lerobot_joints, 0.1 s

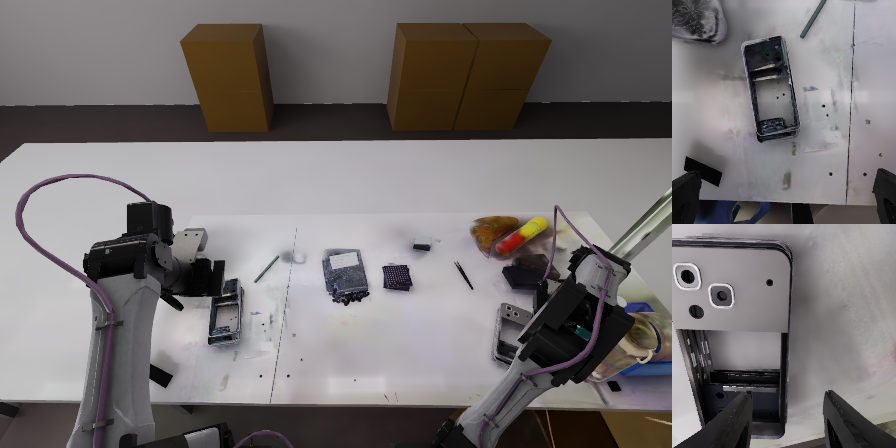R joints -48 122 103 -73 0 -23, 267 -528 95, -3 3 -100, -43 -90 -1, 37. L joints 12 75 89 -79 5 11, 273 275 294, 44 1 -90, 1 -100 0, 90. Camera -88 -1 843, 69 -1 -72, -2 -100 0
{"right_j1.pos": -48.2, "right_j2.pos": 122.3, "right_j3.pos": 103.0, "right_j4.pos": -73.3, "right_j5.pos": 0.2, "right_j6.pos": -22.9, "right_grip.pos": 41, "left_j1.pos": 12.4, "left_j2.pos": 74.8, "left_j3.pos": 89.4, "left_j4.pos": -79.2, "left_j5.pos": 5.1, "left_j6.pos": 10.8, "left_grip.pos": 100}

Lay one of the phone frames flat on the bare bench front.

{"right_j1.pos": -48.0, "right_j2.pos": 121.0, "right_j3.pos": 94.9, "right_j4.pos": -65.8, "right_j5.pos": 0.7, "right_j6.pos": -20.9, "right_grip.pos": 40, "left_j1.pos": 12.4, "left_j2.pos": 74.8, "left_j3.pos": 89.4, "left_j4.pos": -79.2, "left_j5.pos": 5.1, "left_j6.pos": 10.8, "left_grip.pos": 100}
